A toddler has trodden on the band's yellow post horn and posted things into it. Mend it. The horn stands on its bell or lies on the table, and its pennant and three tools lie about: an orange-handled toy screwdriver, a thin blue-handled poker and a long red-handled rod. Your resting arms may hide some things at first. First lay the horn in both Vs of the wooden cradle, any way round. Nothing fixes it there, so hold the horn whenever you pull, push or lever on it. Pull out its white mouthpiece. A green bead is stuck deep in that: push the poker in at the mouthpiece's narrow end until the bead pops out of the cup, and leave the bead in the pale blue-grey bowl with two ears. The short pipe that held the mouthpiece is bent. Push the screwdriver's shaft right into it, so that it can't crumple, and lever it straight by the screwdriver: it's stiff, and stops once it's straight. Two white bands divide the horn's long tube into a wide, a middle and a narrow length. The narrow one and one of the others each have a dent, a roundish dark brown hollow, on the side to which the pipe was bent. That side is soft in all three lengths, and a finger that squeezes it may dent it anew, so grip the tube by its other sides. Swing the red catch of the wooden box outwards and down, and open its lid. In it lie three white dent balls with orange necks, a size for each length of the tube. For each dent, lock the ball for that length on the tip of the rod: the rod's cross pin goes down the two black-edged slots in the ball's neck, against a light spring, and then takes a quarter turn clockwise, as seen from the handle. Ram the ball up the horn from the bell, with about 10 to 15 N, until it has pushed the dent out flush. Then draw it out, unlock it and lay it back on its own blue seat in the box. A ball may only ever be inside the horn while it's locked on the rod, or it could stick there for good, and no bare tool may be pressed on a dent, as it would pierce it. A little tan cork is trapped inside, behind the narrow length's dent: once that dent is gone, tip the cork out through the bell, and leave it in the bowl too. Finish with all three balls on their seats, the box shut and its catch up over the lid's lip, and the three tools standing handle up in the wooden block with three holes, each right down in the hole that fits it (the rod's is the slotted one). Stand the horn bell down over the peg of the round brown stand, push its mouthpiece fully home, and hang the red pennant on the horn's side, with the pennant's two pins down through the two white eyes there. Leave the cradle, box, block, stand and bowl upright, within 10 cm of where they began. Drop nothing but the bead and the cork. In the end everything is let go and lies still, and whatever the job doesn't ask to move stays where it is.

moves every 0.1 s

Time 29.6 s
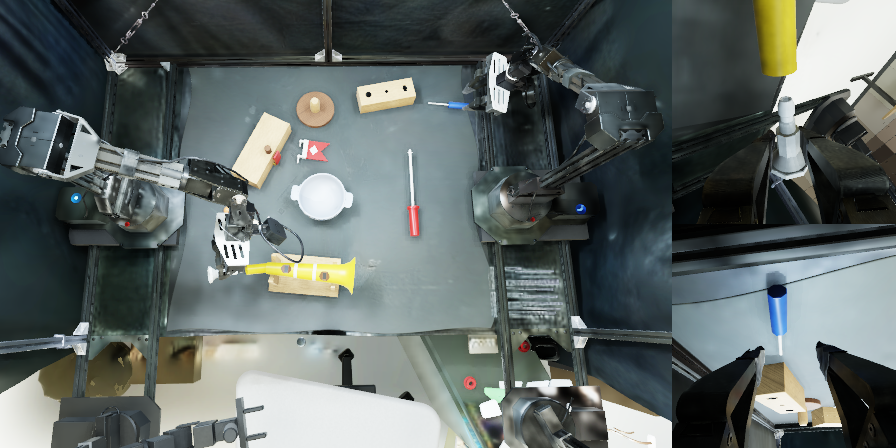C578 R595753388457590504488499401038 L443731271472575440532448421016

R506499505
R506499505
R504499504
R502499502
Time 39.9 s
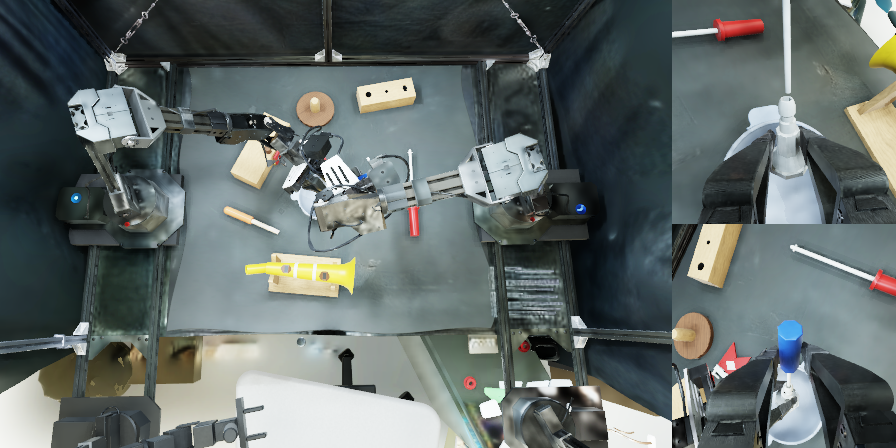C578 R523717323537576554549533419015 L507743321569551449456472414016

R498503500
R497506500501501500490
R496507500
R496506500
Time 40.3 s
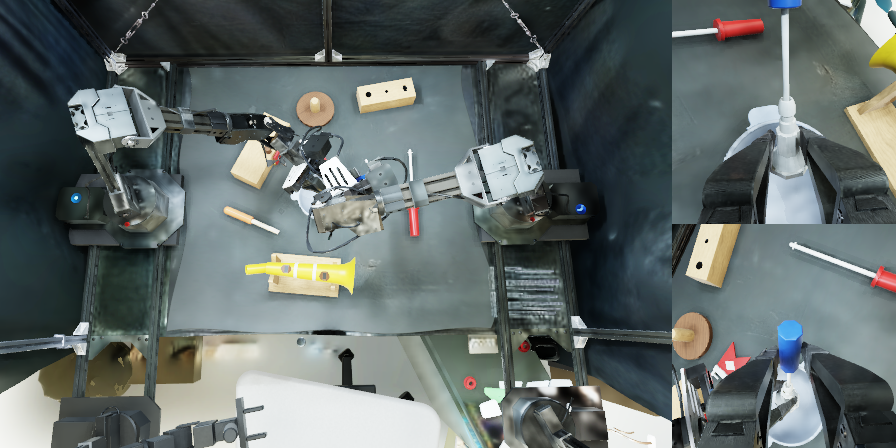C578 R522719323537575554548534419015 L507743321569551449456472414016

R497503500
R498501500
hold
hold
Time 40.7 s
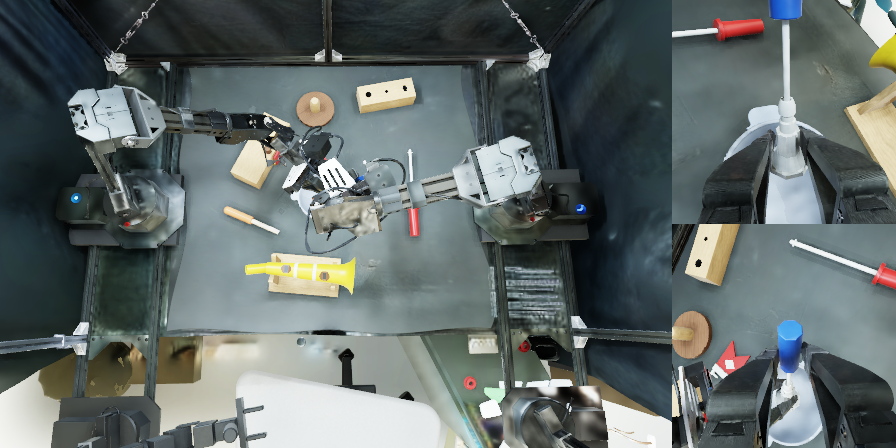C578 R521720323537575554548534419015 L507743321569551449456472414016

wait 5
R497506501
R493512501
R491514501
R491513501
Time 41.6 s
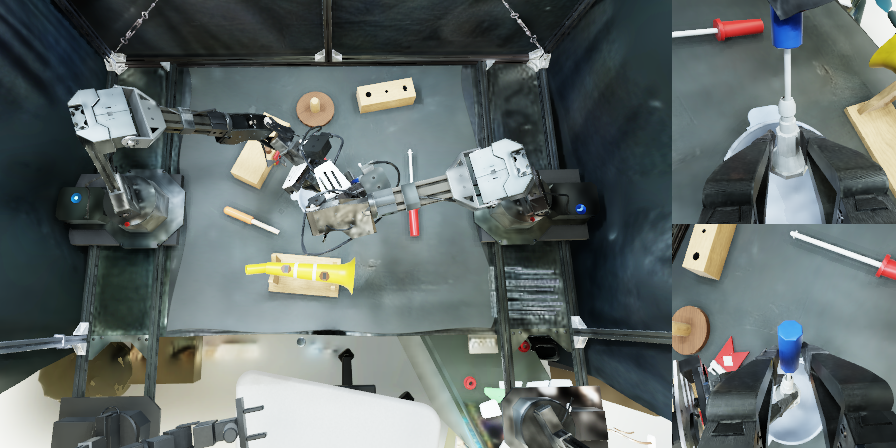C578 R519723323537575554549534420015 L507743321569551448456472414016

R494509502
R495508501
R496507501
R497506501
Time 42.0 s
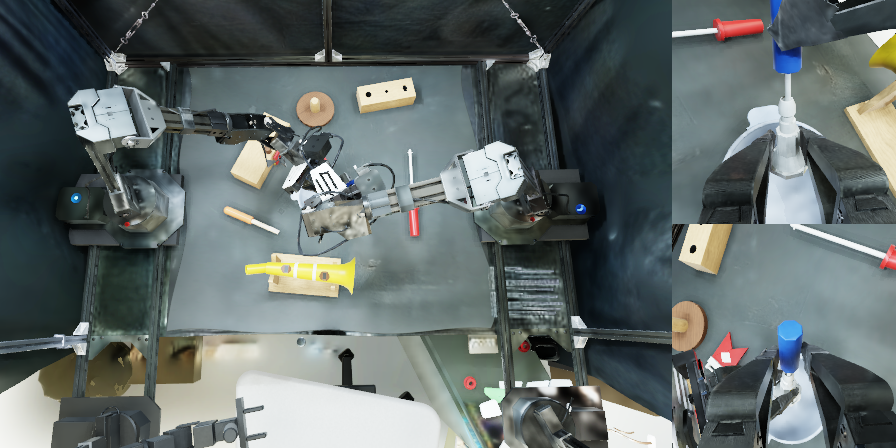C578 R517726323537575555549534420015 L507743321569551448456472414016

R496507502
R495507501
R496506501
R498503501
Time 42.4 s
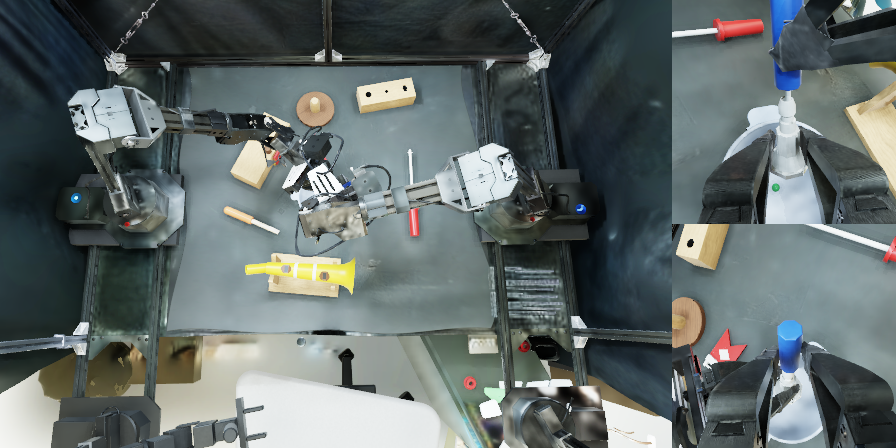C578 R516728323537575554549534420015 L507743321569551448456472414016

hold
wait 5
R508488500
R514478500
R521467500
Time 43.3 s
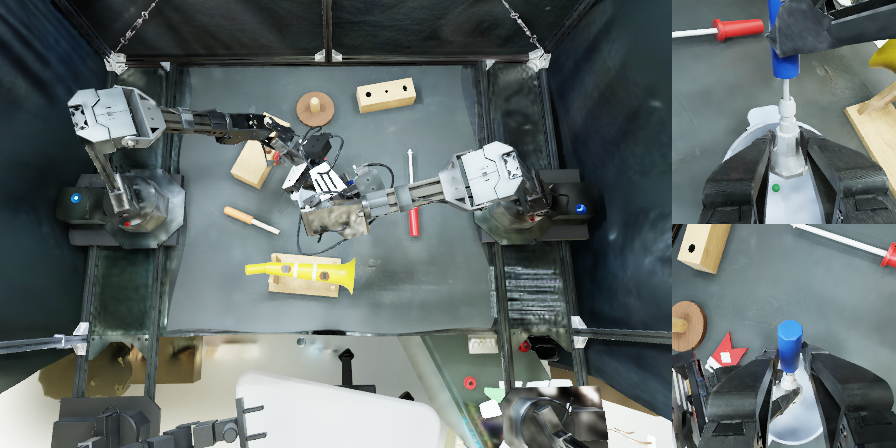C578 R518725323537575554548534419015 L507743321569551448456472414016

R524463500
R523465501
R523467503501498499490
R519481518503494496490
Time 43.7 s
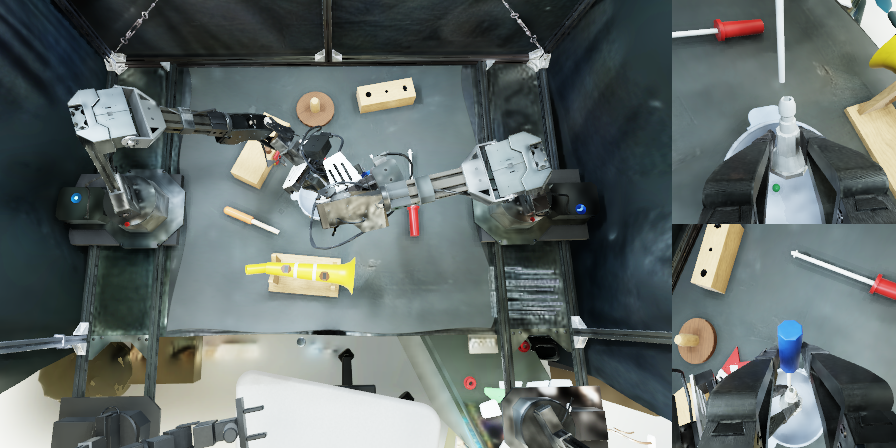C578 R525715324537575555549534420015 L507743321569551449457472414016

R516495530503491493490
R513505539503490491490
R510503529502494494490 L494493507502501502490
R506500514502497497490 L490487513503502504490
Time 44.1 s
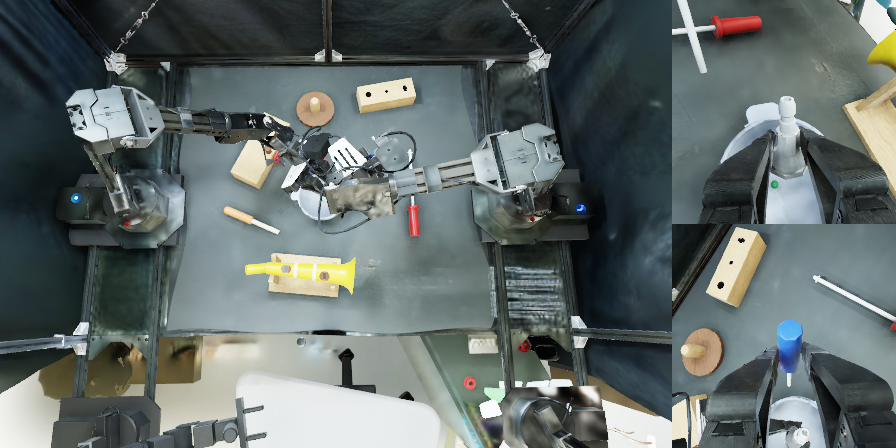C578 R528716334538571560558532425015 L505742321567553448456472415016

R503497503 L483487525506501506490
R502497500 L479491534509502507490
R502498500 L477494537510502508490
R506501514501495497490 L476496537511502508490
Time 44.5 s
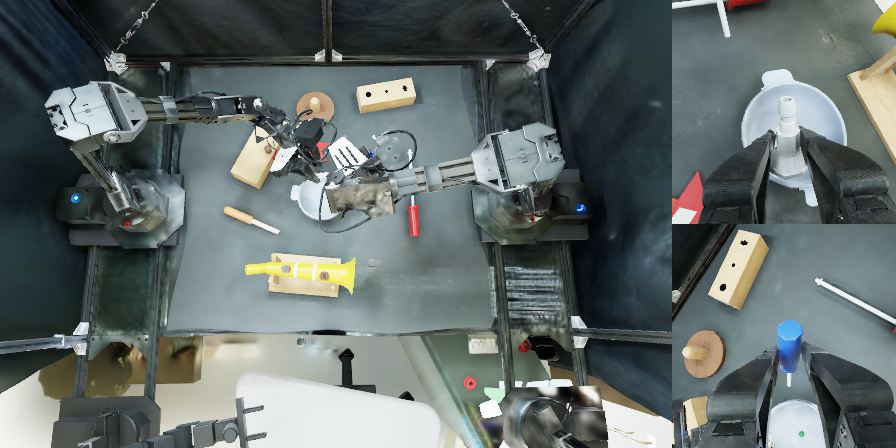C578 R529716335538570561560532426015 L497740331560564452456476413016

R509505528502491494490 L476497536511502508490
R510508538503490492490 L477497535511502508490
R508506531503494494490 L485498526507501505490
R508506531503493494490 L484496526507501505490
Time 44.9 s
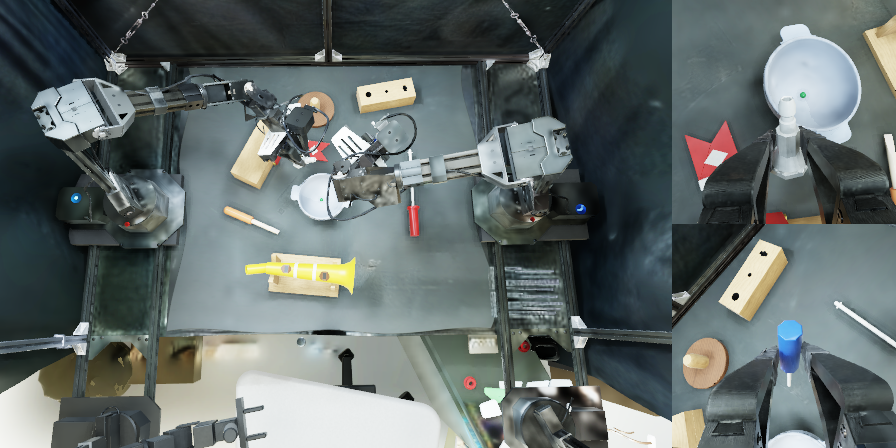C578 R531718345536565567570529434015 L489740341552574458456481412016

R509506534503491493490 L480496528508501507490
R510508541503490492490 L475494533510500508490
R508506532502494494490 L483495525508500506490
R508506531503494494490 L482498522508500506490
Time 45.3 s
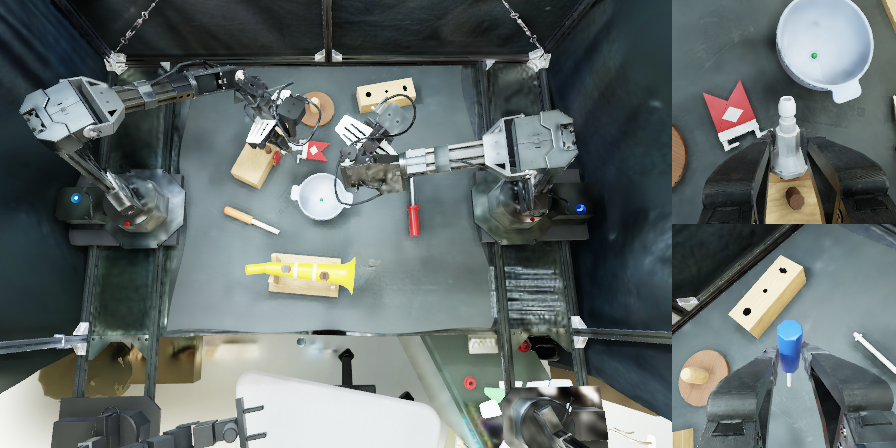C578 R534721357534560572578524443015 L481739349545582464456485411016

R508507534503491493490 L479499523509500508490
R510509540503490491490 L474499527510500509490
R508505531503494494490 L482499522507499506490
R508506530503493494490 L481502520507500506490
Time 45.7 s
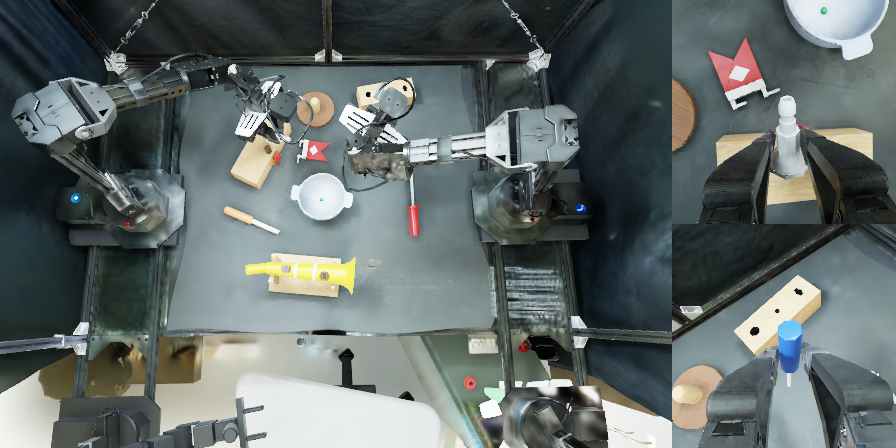C578 R536723368532555577585519452015 L473739355536589472456490411016

R508507533503491493490 L477505520507500508490
R510509540503490491490 L472507522509500510490
R509506531502494494490 L479506516506499508490
R508506530502493494490 L478509515506500508490
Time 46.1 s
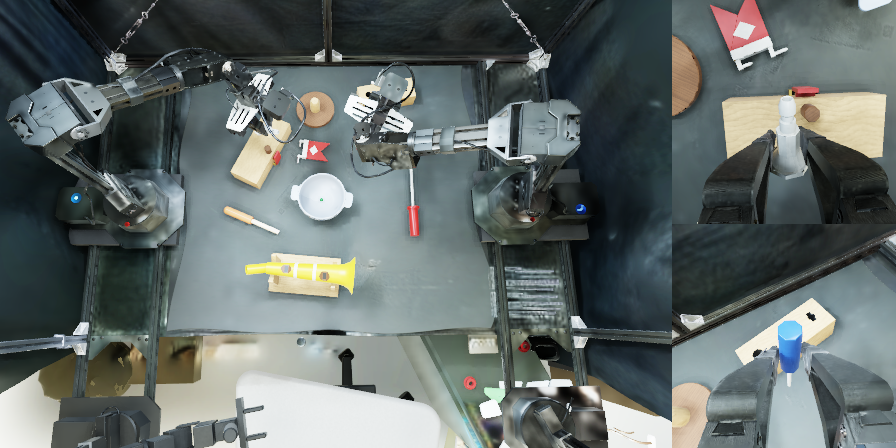C578 R539726378529551581591513460015 L466740361528594479456493411016

R508507533503491493490 L474512515506501510490
R510509540503489491490 L469514518507500512490
R509507530502493494490 L478510514505500508490
R507506526502494495490 L476512514506500509490
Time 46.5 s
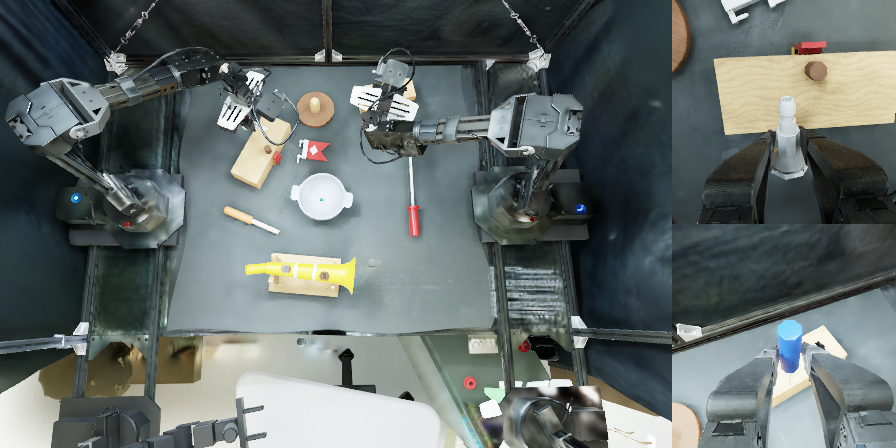C578 R541728390523547586596506471015 L457743366516598486455495411016

R505506524502493495490 L470514517507501512490
R507507525502494494490 L469515518507500512490
R506505517501497496490 L467515520508501513490
R503504508 L465517521508501514490
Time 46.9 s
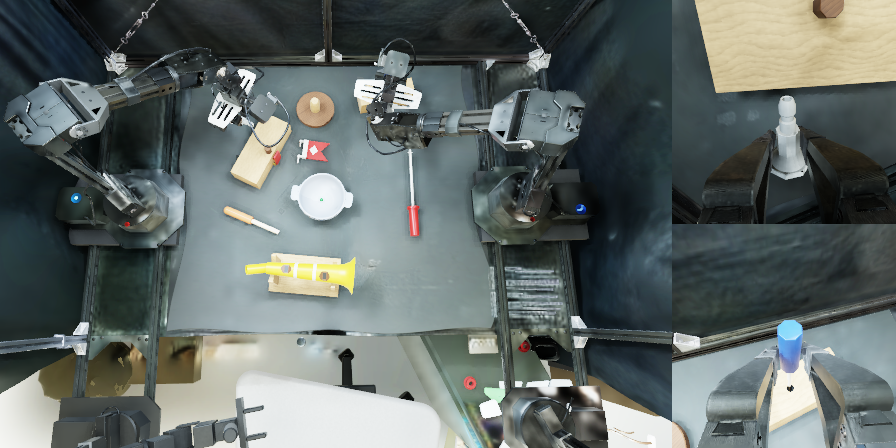C578 R542729397519544588597503477015 L447747372502600496453497412016

R501504502 L469516519507501512490
R501505501 L467517520507501513490
R502505501 L465517523508502514490
R502504501 L468515520508502513490
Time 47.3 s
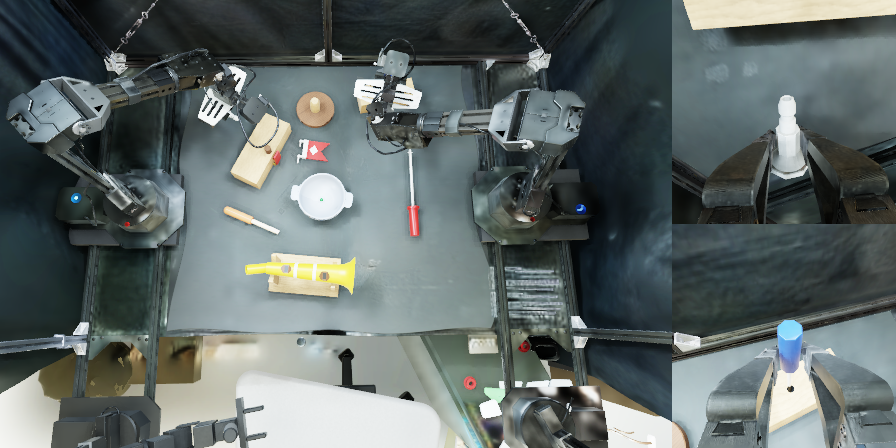C578 R542729397519544588597503477015 L436750379488599506452499412016

R501504501 L472516518507502512490
R501503501 L476517516506502510490
L479517514505501509490
L485513509503501506490
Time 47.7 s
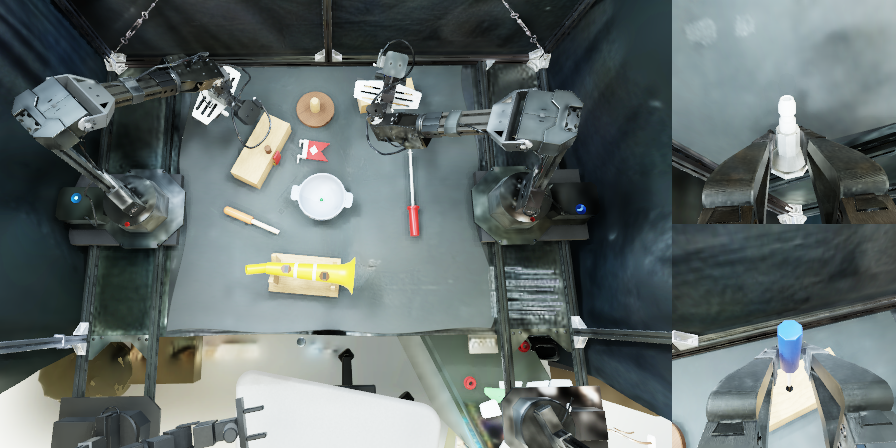C578 R542730397519544588597502478015 L429754384478597514450501413016

L491515505501500504490
L495517502
L496519501
L496517500
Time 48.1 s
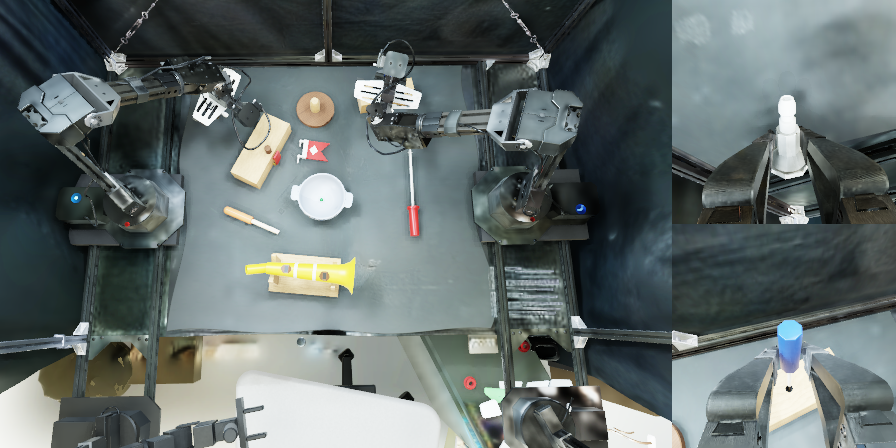C578 R543730397520544588597502477015 L428757385477596515450501414016

L496516500
L496513500
L496513500
L497513500
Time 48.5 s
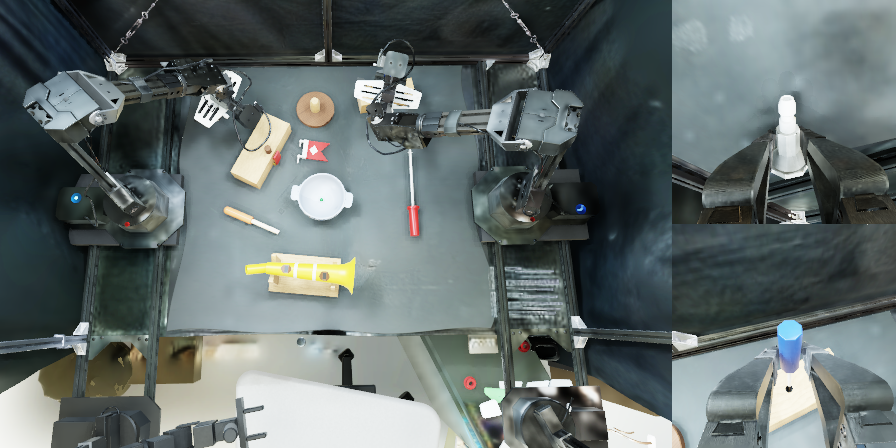C578 R543730397520544588597502477015 L428759385477596515450501414016

L497513499
L496510499
L496508499
L497507500
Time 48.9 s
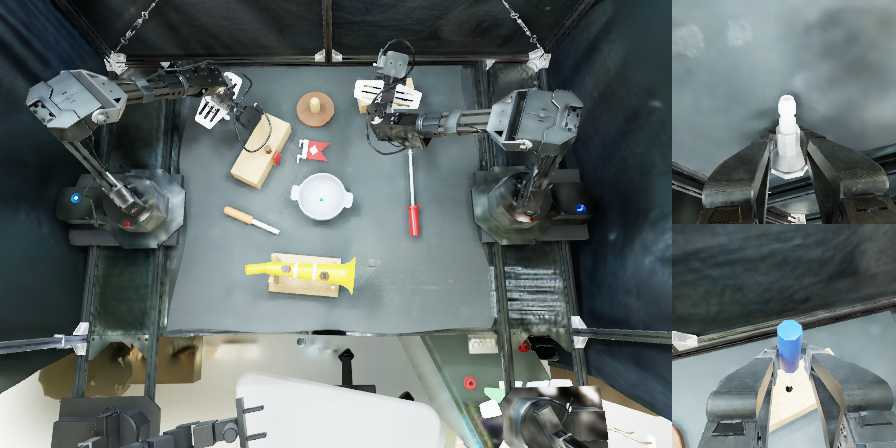C578 R543730397520544588597502477015 L428761385477596515450501414016

L497507499
L497507499
L497506500
L497504500
L498503500
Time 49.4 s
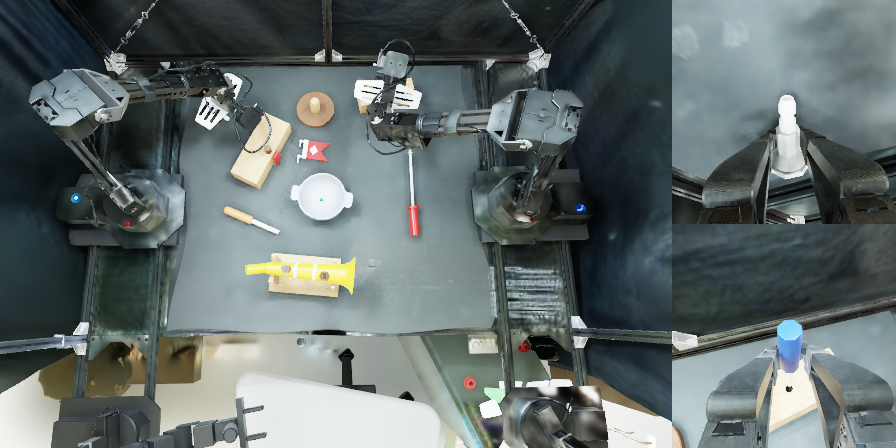C578 R543730397520544588597502477015 L428762385476596514450500413016

L498502499
hold
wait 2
R500505500 L500500500500500500518
R500509500 L501500500500500500518
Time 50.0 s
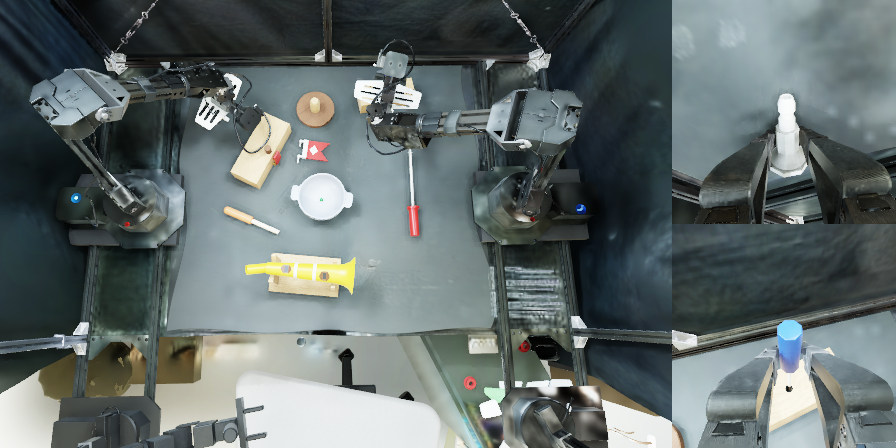C578 R543731397520544588597501478015 L427763385475596514450500413025

R500509500 L501500500500500500515
R500508499
R500508500
R500507500
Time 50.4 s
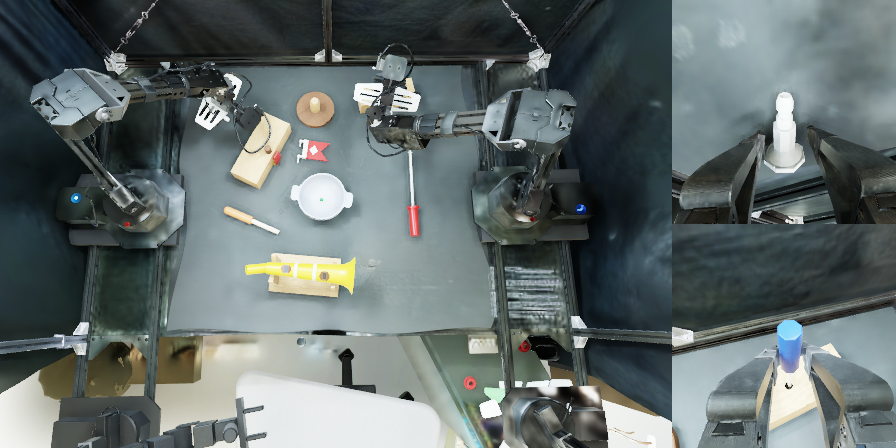C578 R543733397520544588597501478015 L427763385475596514450500413033

R500508499
R500509499
R500507500
R500504500
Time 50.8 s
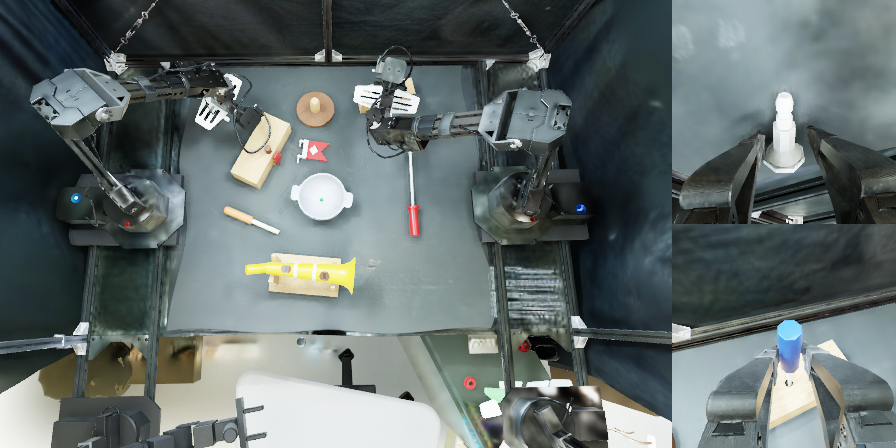C578 R543736397520544588597501478015 L427763385475596514450500413033

hold
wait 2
R500510500 L501486500
R501520500 L503473499
R500522499 L507462495500500498510
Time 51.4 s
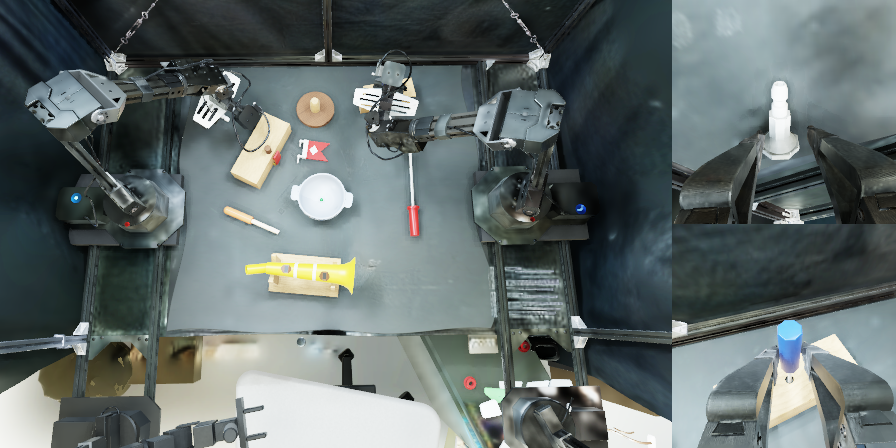C578 R543740397520544588597502477015 L426758384474596513451498413035

R500518499 L511459490500501496510
R500510500 L515470478499501493506
R500505500 L518481468498501491500
L517488465498500490500
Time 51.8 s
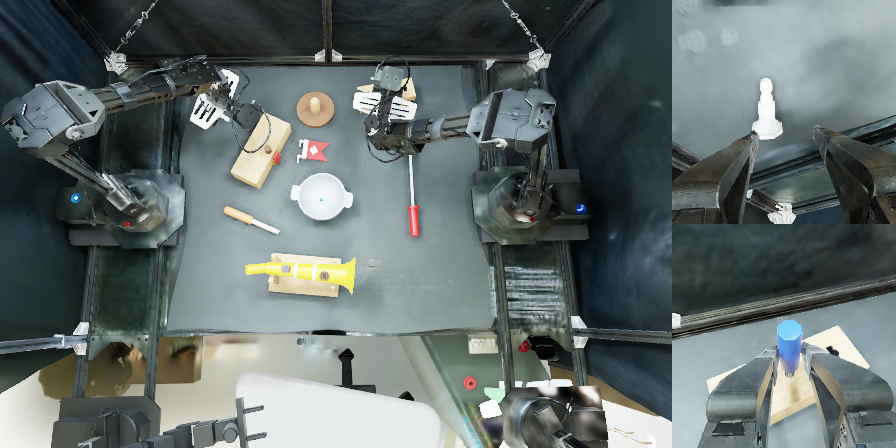C578 R543743397520544588597501477015 L431749377481598511451501413043

R500501499500500501517 L514493461496499491500
R501501500500500501517 L513496459496499490500
R501501500500500500514 L512498459496499490500
L512498459496499489500
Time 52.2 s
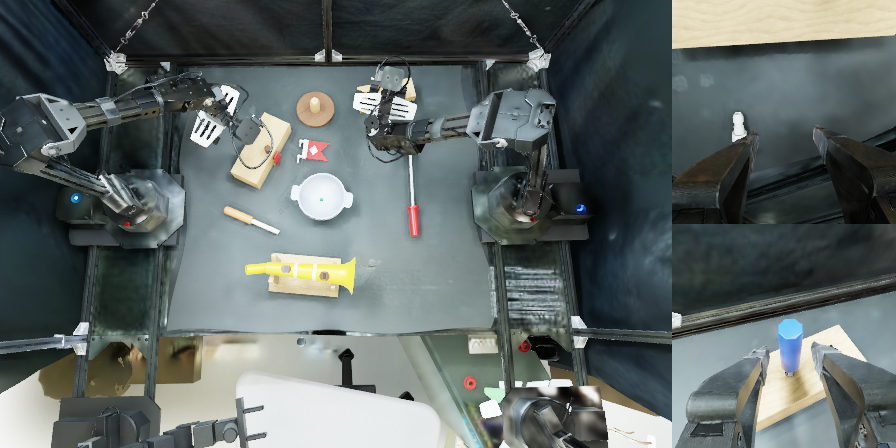C578 R543743397519544588597502478031 L435748363492599506453502412043

L513498458496499489500
L512499458496499490500
R499491495 L512499458495500490500
R498483488 L511499457495500489500
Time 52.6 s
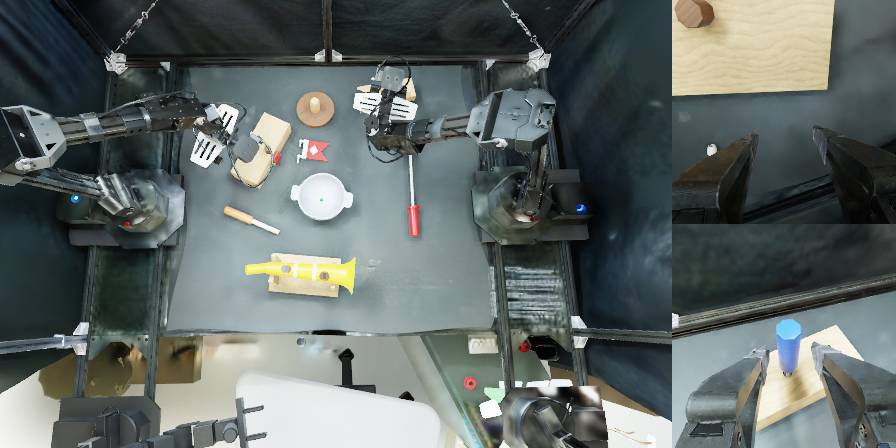C578 R543743397520544588597501477031 L439747351503600502454503411043

R496477485 L510499458495500489500
R490474481500498501529 L510501458494500489500
R489474479499497500529 L509503457494499489500
R488474479499497500517 L508503458494499489500
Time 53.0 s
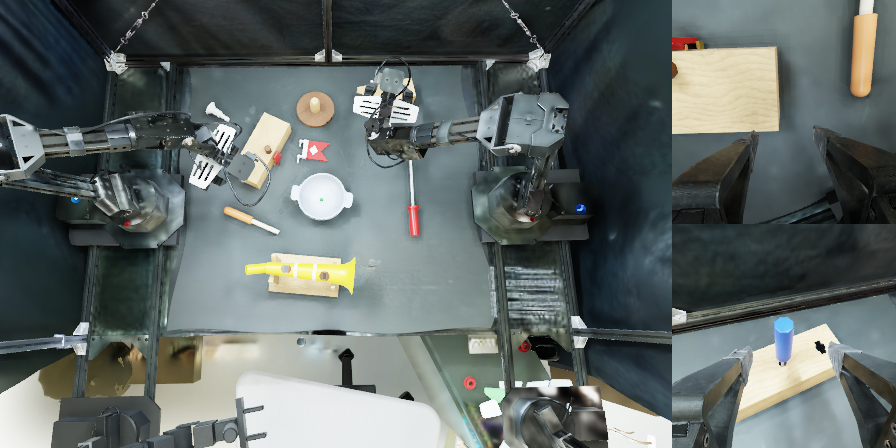C578 R542737391521544587598498478058 L442747335518598495456504411043

R483477473498495499500 L508505458493499489500
R479480468497492497500 L507509457492499489500
R476481465496490496500 L507510459492499489500
R475483463495489495500 L505510465493499491500
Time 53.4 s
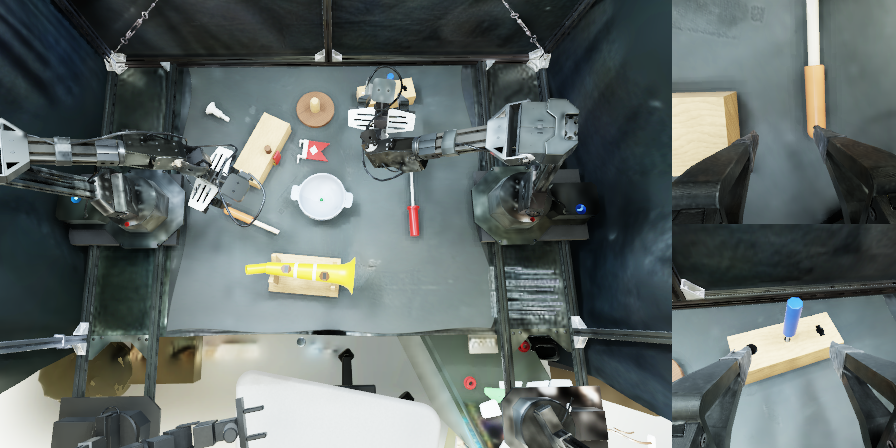C578 R537732381516546587599490487059 L445750321531594487456502410043

R476484462495489495500 L504509470494499492500
R477486463496489495500 L502509475495499494500
R477487463496489495500 L501506484497499496500
R476487462495488495500 L500503492
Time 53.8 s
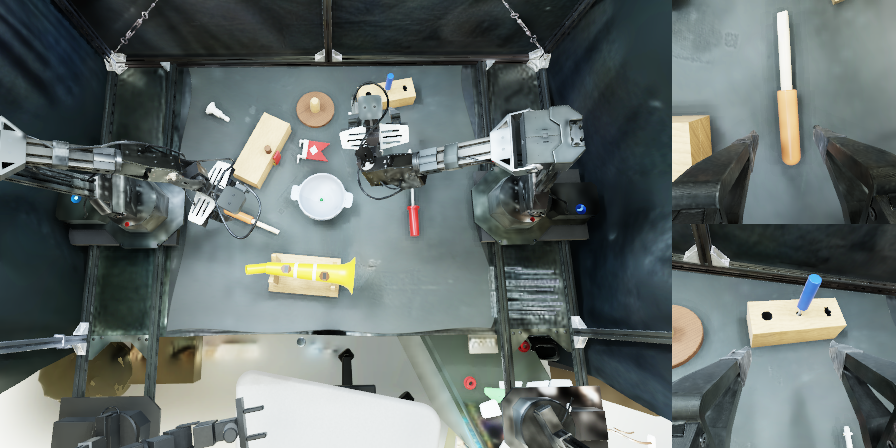C578 R531730368510550586598479501059 L446752314537591483457501410043

R477487462495488496500 L499502497
R477487460495488496500 L499502498
R478488459495488496500 L499502499
R478489460495488496500 L500502498
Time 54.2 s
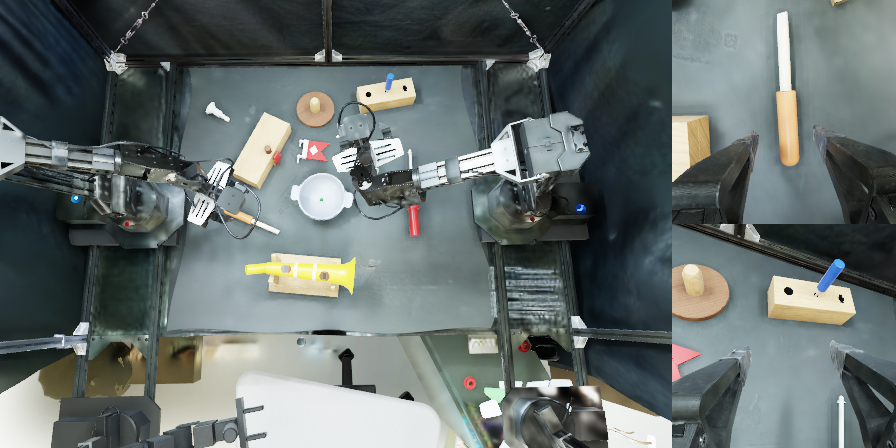C578 R525728355503554584594470516059 L446752313538591483458501409043

R479490459495488496500 L500502499
R480491459496487495500
R481492460496488495500
R481494459496488495500
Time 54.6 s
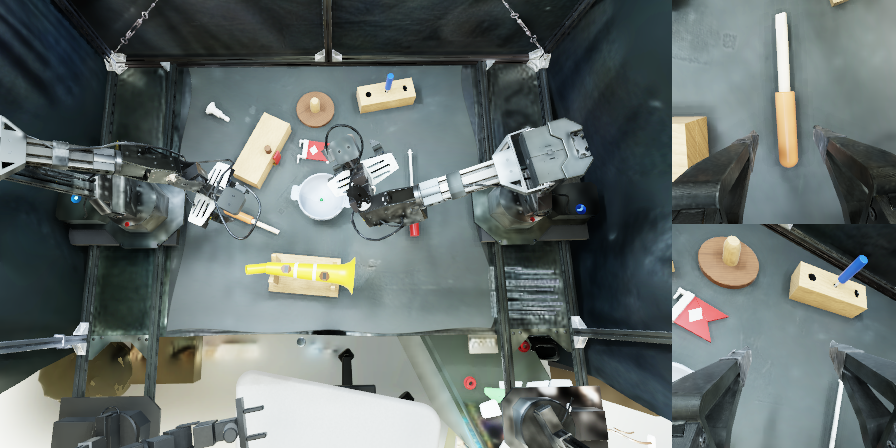C578 R520726343495558581588464531059 L446752313538591483458500409043

R482496458495487494500
R483497460495488495500
R483496459495487495500
R483496457496487494500
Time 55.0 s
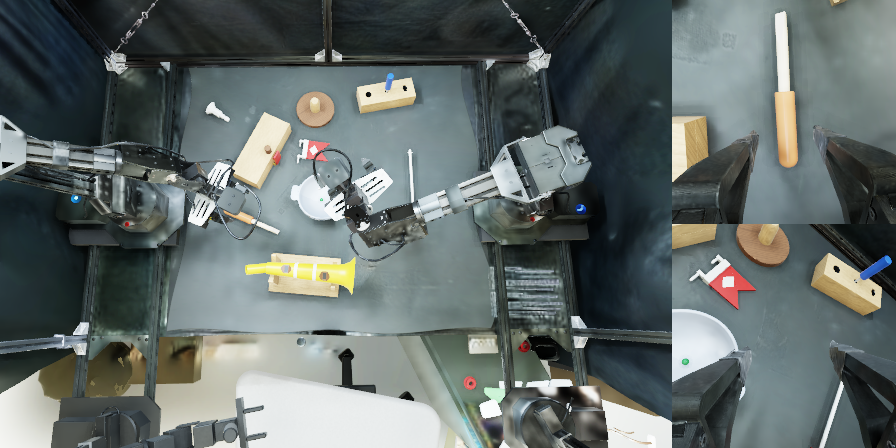C578 R516726330489563577578457545059 L446752313538591483458500409043

R484496459496488495500
R484496457496487495500
R485495456495487495500
R485495457495487496500
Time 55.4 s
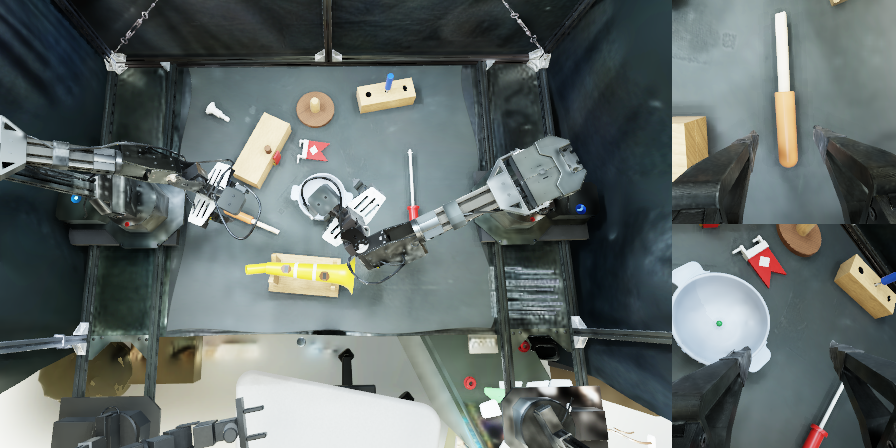C578 R512726317484567573567453558059 L446752313538591483458500409043

R485494456495487496500
R485493454494486496500
R486493455494487496500
R486494454494486497500
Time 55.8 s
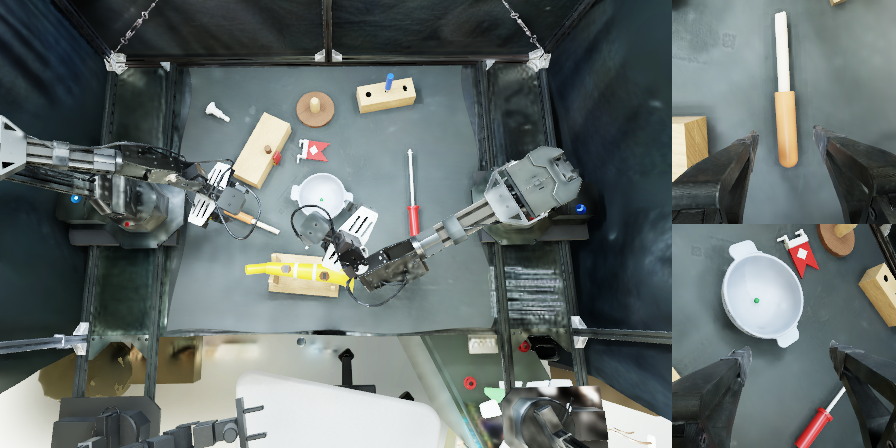C578 R508725303479572566553452570059 L446752313538591483458500409043

R487494454495486497500
R488494455495486497500
R488496454495486497500
R488497453494486496500
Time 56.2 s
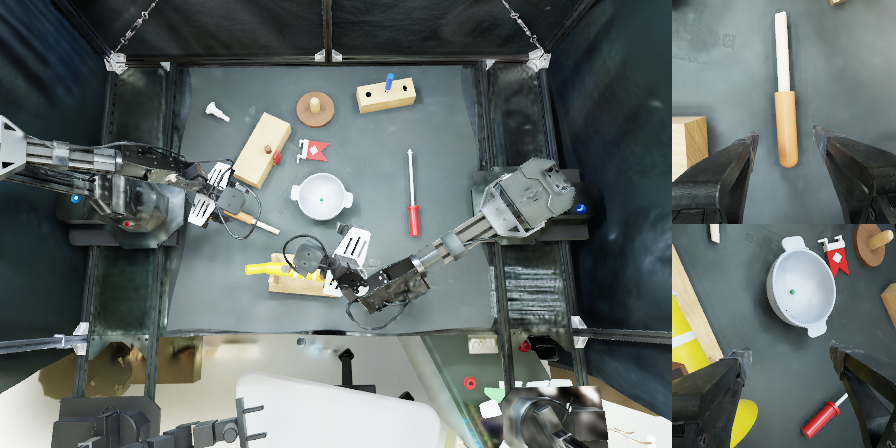C578 R505725290474576559538452579059 L446752313538591483458500409043

R489497457494487496500
R490501461495488496500
R490504466496488497500
R491505470496490497500
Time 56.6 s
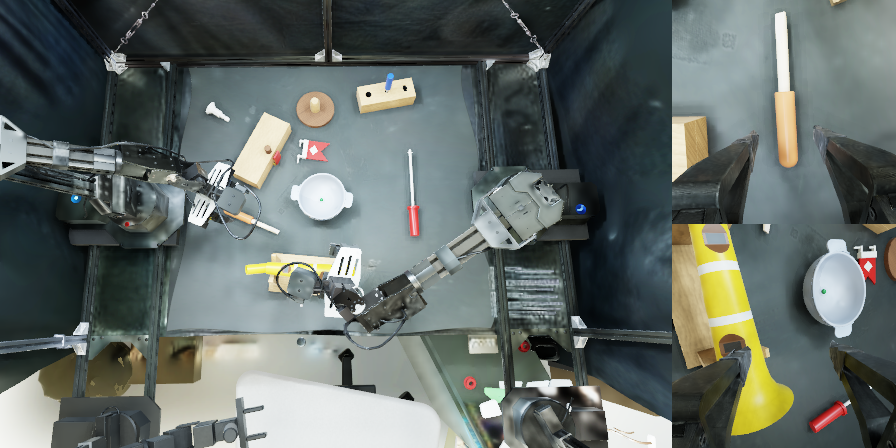C578 R503728279472580553523452585059 L446752313538591483458500409043

R492503473496491498500
R493499479496494499500
R494499483497495500500
R494500485497495500500
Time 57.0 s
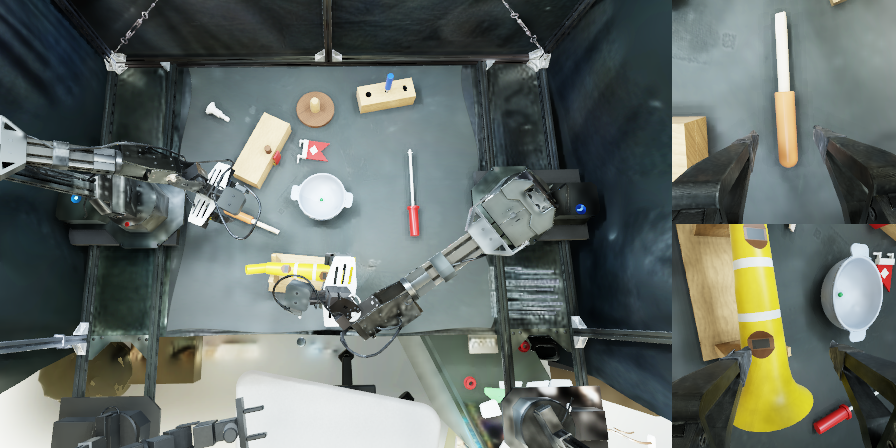C578 R501731275473582550516452586059 L446752313538591483458500409043

R494500486497495500500
R494499486497496500500
R495500486498496500500
R495499487498496500500
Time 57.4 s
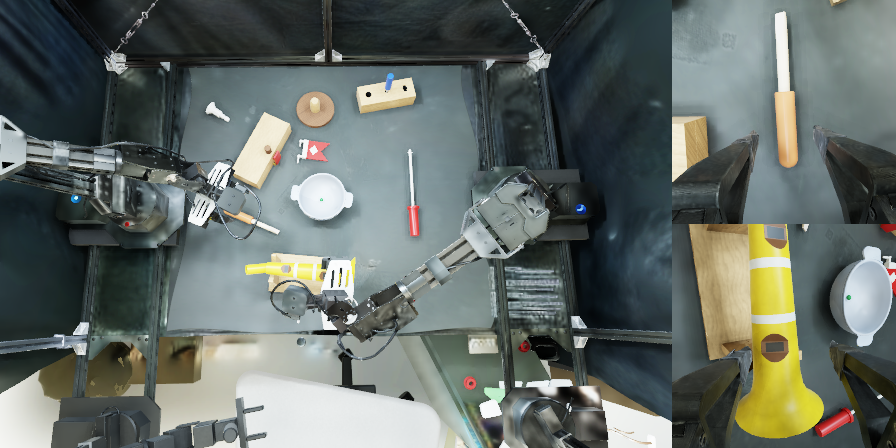C578 R500733273473583549512452587059 L446752313538591483458500409043

R495498488498496501500
R496495489497497502500
R497494489497498502500
R497493490497498502500
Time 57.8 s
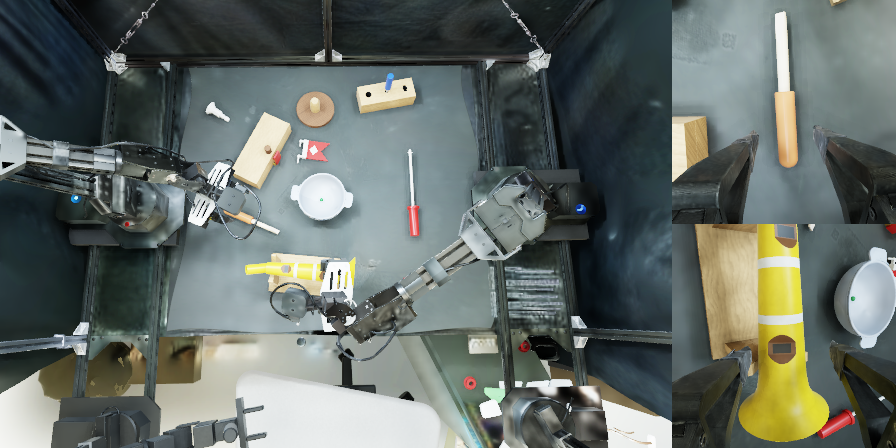C578 R500735272474583549510452587059 L446752313538591483458500409043

R497492491498498502500
R497492491498498502500
R497492491498498502500
R498494493498498502500
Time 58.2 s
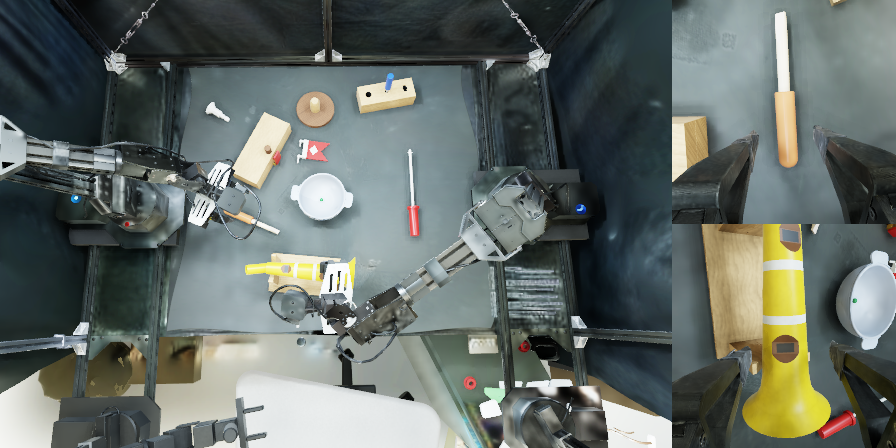C578 R500734271473584547509453588059 L446752313538591483458500409043

R498495495
R499496498
R499496500
R500497500
R500497500
R500497500
R500497500
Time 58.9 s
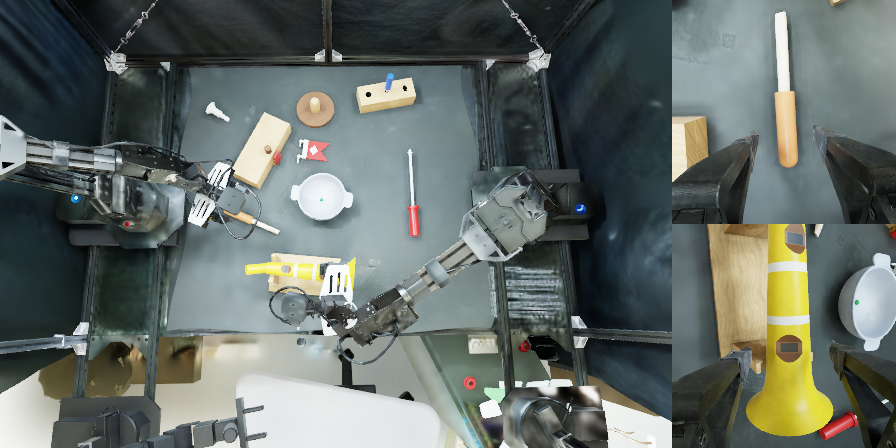C578 R499734270472584547509454588059 L446752313538591483458500409043

R500498500
hold
hold
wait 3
R497509505 L503510498
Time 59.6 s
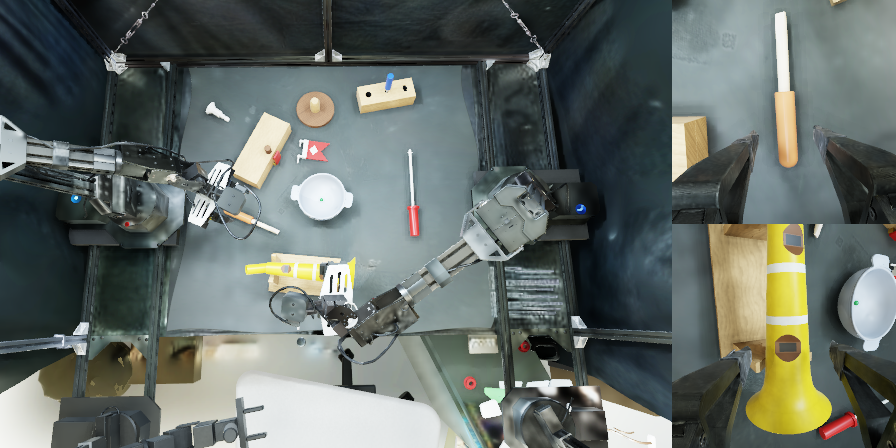C578 R499733270471584546509454589059 L446752313538591483458500409043

R495517510 L506520496
R494523514 L507526495
R493526518 L507527494
R493522516 L506520495
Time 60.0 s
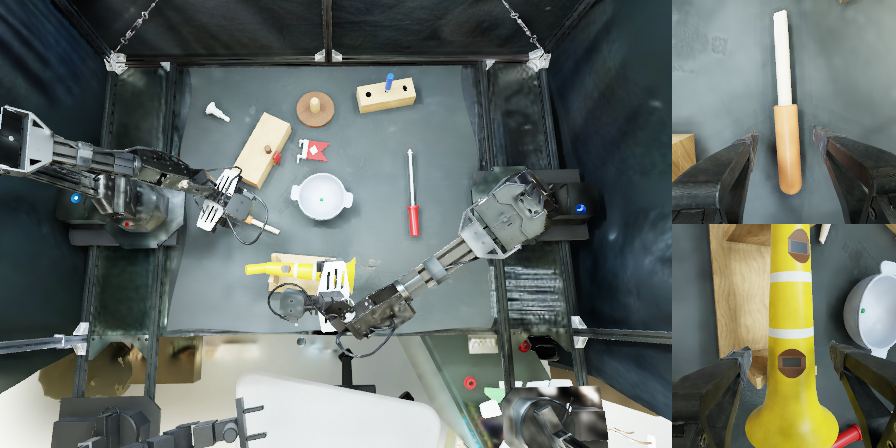C578 R497737271469584545508456589059 L448760312538591483457500410043

R495520512 L505513497
R498517508 L503506498
R500514507 L501502499
R501513506
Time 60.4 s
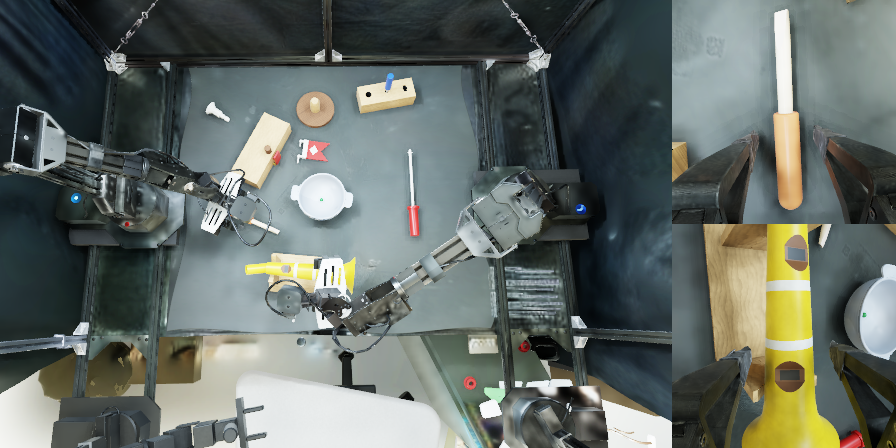C578 R496739273469584545509456589059 L450763311537591483458500409043

R501512507
R501512507
R501512506
R501509504502501499460 L501500500500500500460
